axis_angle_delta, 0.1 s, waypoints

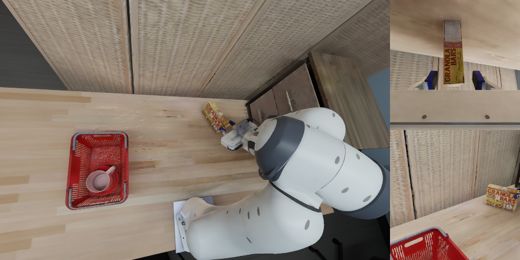R 408 -186 112, 70 40 -59, -49 87 0, 62. Camera 150 251 868, 28 -31 -91, -9 -95 30

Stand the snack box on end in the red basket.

position: 1.1 0.5 -1.7; rotation: -0.63 0.23 0.74 0.8
